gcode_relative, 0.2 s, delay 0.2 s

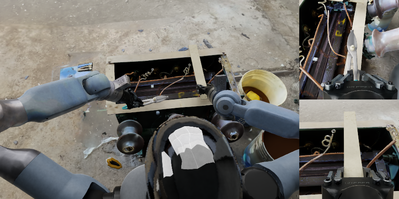R 512 -260 693, 73 -2 -68, -3 -100 -1, 46. L 436 45 694, 14 -54 -83, -99 -14 -7, 13. Camera -36 66 1545, 50 -6 -86, -11 -99 0

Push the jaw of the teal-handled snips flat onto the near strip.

T1 G91 G1 X-0.4 Y0.4 Z-5.3 A0.0 B0.0 C0.0 S0.0
T2 G91 G1 X0.1 Y-5.2 Z-9.0 A0.0 B-0.2 C-0.7 S0.0
